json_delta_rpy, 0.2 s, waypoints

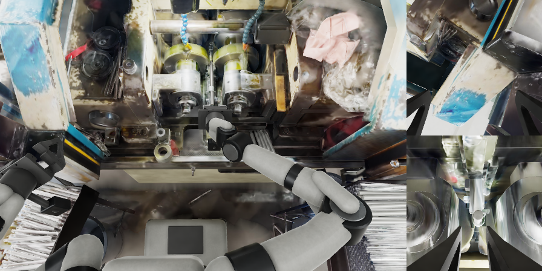R 500 -135 221, 76 -1 -65, 1 100 0, 25. L 276 255 472, 77 1 -63, -35 84 -41, 89. Camera 104 -97 1080, 33 0 -94, 0 -100 0

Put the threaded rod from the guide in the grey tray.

{"right": {"position": {"x": 10.6, "y": 4.0, "z": -10.2}, "rotation": {"roll": 0.2, "pitch": 0.5, "yaw": 0.8}, "grip": 0.29}}
